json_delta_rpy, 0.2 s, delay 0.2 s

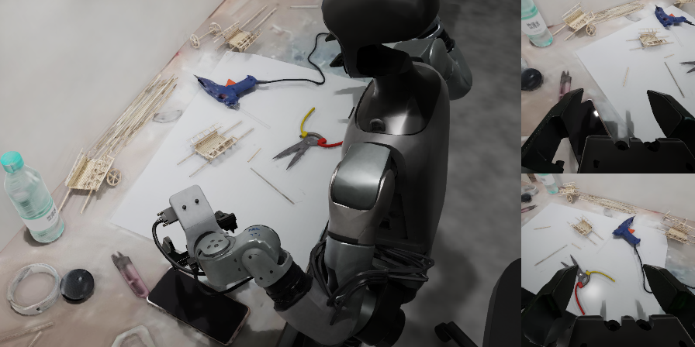R 176 -268 184, 73 36 -58, 42 -91 -3, 82. L 239 210 126, 62 -52 -59, -59 -80 9, 82. Camera -66 621 847, 27 -60 -76, -91 -42 1

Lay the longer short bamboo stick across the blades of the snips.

{"left": {"position": {"x": 8.2, "y": -21.0, "z": -14.1}, "rotation": {"roll": 2.4, "pitch": 1.4, "yaw": -3.2}}}
